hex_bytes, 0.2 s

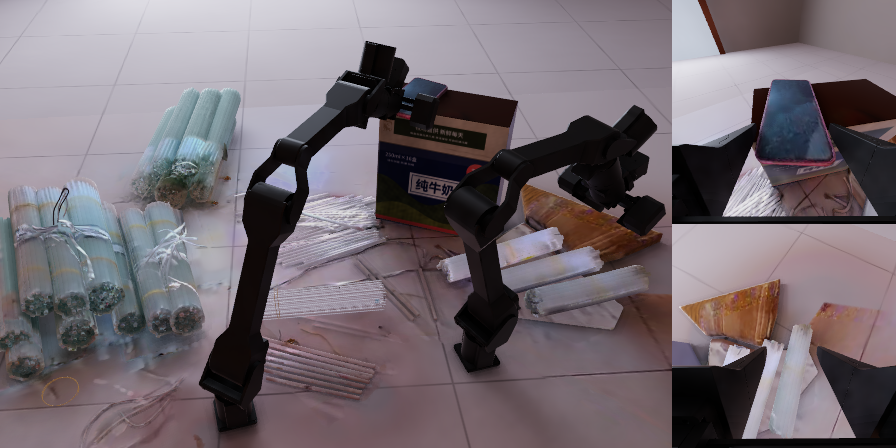R 513 751 978, 45 85 29, 56 -2 -83, 58. L 137 645 1210, 46 43 78, 86 0 -51, 85. Camera 945, 0 62 79, 100 0 0

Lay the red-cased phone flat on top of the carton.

8008008008008008005228038007F3800800800000
